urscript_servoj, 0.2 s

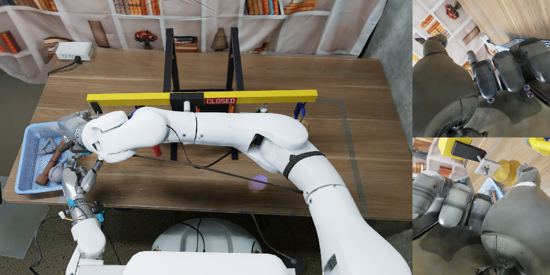R joints 18 4 -79 -97 -61 23 59, 422 305 306, 78 -10 -62, -11 -99 2, 56, tips -62 -127 238, -59 -193 237, -27 -142 137, -6 -144 132, 16 -145 128. L joints 99 10 -9 -118 4 -2 30, 424 364 139, 88 -43 -22, 39 90 -21, 41, tips -51 144 228, -50 195 228, -21 153 128, -1 156 123, 20 157 118. Camera 0 -1 1015, 50 1 -87, 2 -100 0
servoj([0.3213, 0.0639, -1.3723, -1.6951, -1.0599, 0.4070, 1.0288]) # right
rq_move(105) # right
set_thumb([-0.062, -0.127, 0.238]) # right
set_index([-0.059, -0.193, 0.237]) # right
set_middle([-0.027, -0.142, 0.137]) # right
set_ring([-0.006, -0.144, 0.132]) # right
set_little([0.016, -0.145, 0.128]) # right
servoj([1.7271, 0.1814, -0.1592, -2.0586, 0.0715, -0.0412, 0.5174]) # left
rq_move(145) # left
set_thumb([-0.051, 0.144, 0.228]) # left
set_index([-0.050, 0.195, 0.228]) # left
set_middle([-0.021, 0.153, 0.128]) # left
set_ring([-0.001, 0.156, 0.123]) # left
set_little([0.020, 0.157, 0.118]) # left

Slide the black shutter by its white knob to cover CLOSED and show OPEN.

servoj([0.3200, 0.0597, -1.3420, -1.7880, -1.0290, 0.3793, 1.0995]) # right
rq_move(96) # right
set_thumb([-0.062, -0.128, 0.238]) # right
set_index([-0.059, -0.193, 0.236]) # right
rq_move(139) # left
set_index([-0.050, 0.194, 0.228]) # left
set_middle([-0.021, 0.153, 0.127]) # left
